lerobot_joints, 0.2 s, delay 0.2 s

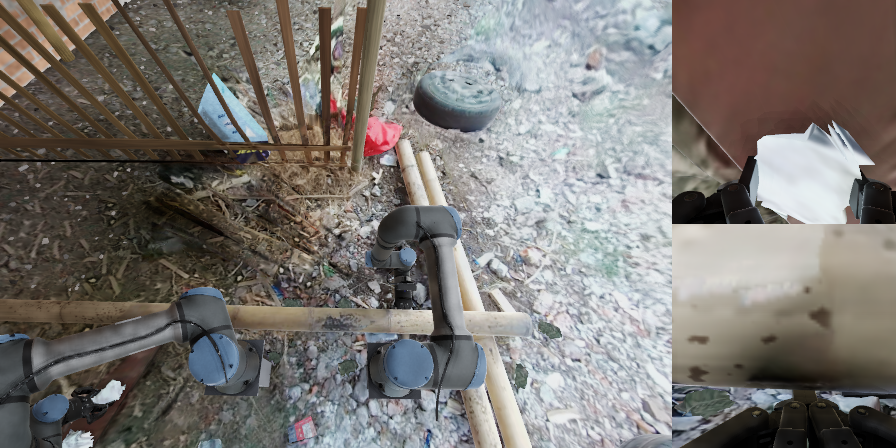R joints -89 -174 -90 -96 92 179, 195 -371 101, -100 3 1, 3 100 0, 1. L joints 27 -155 -90 -48 82 -21, -93 802 88, 32 -28 -91, 66 75 -1, 58. Camera -81 -46 1445, 50 -1 -87, 2 -100 2
{"right_j1.pos": -89.4, "right_j2.pos": -174.3, "right_j3.pos": -90.0, "right_j4.pos": -96.1, "right_j5.pos": 92.3, "right_j6.pos": 178.8, "right_grip.pos": 1, "left_j1.pos": 27.5, "left_j2.pos": -155.4, "left_j3.pos": -90.2, "left_j4.pos": -48.0, "left_j5.pos": 81.6, "left_j6.pos": -20.5, "left_grip.pos": 66}

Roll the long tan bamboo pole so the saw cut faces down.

{"right_j1.pos": -89.4, "right_j2.pos": -172.7, "right_j3.pos": -90.8, "right_j4.pos": -96.7, "right_j5.pos": 92.3, "right_j6.pos": 179.2, "right_grip.pos": 0, "left_j1.pos": 27.5, "left_j2.pos": -145.4, "left_j3.pos": -94.2, "left_j4.pos": -53.9, "left_j5.pos": 81.6, "left_j6.pos": -20.5, "left_grip.pos": 19}
